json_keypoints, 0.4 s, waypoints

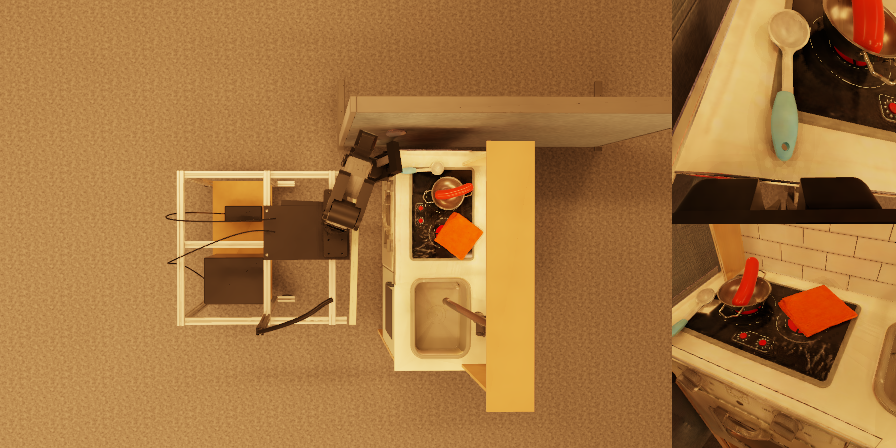R 153 135 -43, 72 -13 -68, 10 -95 28, 5. Camera -57 16 2009, 3 -1 -100, 100 0 3
{"arm": {"points": [67.0, 150.9, 38.9, 152.1, 147.2, -46.6, 154.5, 123.7, -39.6]}}

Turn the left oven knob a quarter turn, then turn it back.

{"arm": {"points": [67.1, 150.9, 39.7, 152.4, 141.6, -46.5, 154.3, 105.0, -31.5]}}
